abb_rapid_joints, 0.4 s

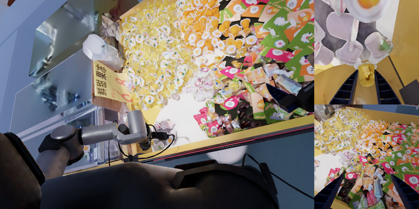R joints 46 -36 -47 -124 74 -58 34, 243 -417 364, 77 30 -57, 36 -93 -1, 102. L joints -59 33 -99 -89 -124 -78 -77, 230 205 61, -8 38 -92, -99 9 12, 33. Camera 75 -272 853, 37 41 -84, -17 -86 -49
T_ROB_R: MoveAbsJ [46.4,-35.9,-46.9,-123.6,74.3,-57.5,33.8], vmax, fine, tool0;
T_ROB_R: g_MoveTo 102.2;
T_ROB_L: MoveAbsJ [-59.5,33.0,-99.3,-88.7,-124.3,-78.1,-77.4], vmax, fine, tool0;
T_ROB_L: g_MoveTo 32.5;

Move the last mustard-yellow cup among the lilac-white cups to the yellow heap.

T_ROB_L: MoveAbsJ [-64.2,35.4,-101.1,-95.0,-120.8,-79.0,-80.6], vmax, fine, tool0;
T_ROB_L: g_MoveTo 25.7;
